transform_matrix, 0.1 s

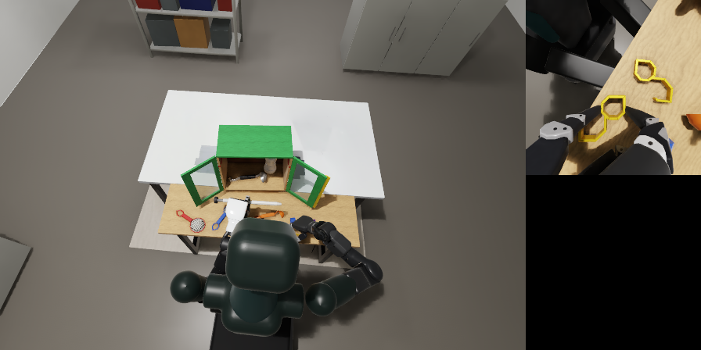R 301 -148 34, -18 29 -94, 83 55 1, 26, tips 21 70 204, 17 117 202, 3 69 135, -20 76 137, -43 84 138. L 395 60 172, 74 -39 -55, 61 5 79, 15, tips 7 93 183, 9 131 179, 20 97 133, 42 104 129, 65 111 125. Camera -82 -16 1277, 49 2 -87, 9 -100 2
right matrix: -0.521 0.834 -0.182 0.301 0.784 0.552 0.285 -0.148 0.338 0.006 -0.941 0.034; gripper: 0.026; thumb: 0.021 0.070 0.204; index: 0.017 0.117 0.202; middle: 0.003 0.069 0.135; ring: -0.020 0.076 0.137; little: -0.043 0.084 0.138
left matrix: 0.280 0.611 0.740 0.395 0.921 0.047 -0.387 0.060 -0.271 0.790 -0.550 0.172; gripper: 0.015; thumb: 0.007 0.093 0.183; index: 0.009 0.131 0.179; middle: 0.020 0.097 0.133; ring: 0.042 0.104 0.129; little: 0.065 0.111 0.125

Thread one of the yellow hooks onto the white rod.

right matrix: -0.523 0.834 -0.176 0.303 0.782 0.552 0.289 -0.148 0.338 0.013 -0.941 0.036; gripper: 0.000
left matrix: 0.281 0.611 0.740 0.395 0.921 0.046 -0.387 0.060 -0.270 0.790 -0.550 0.172; gripper: 0.000
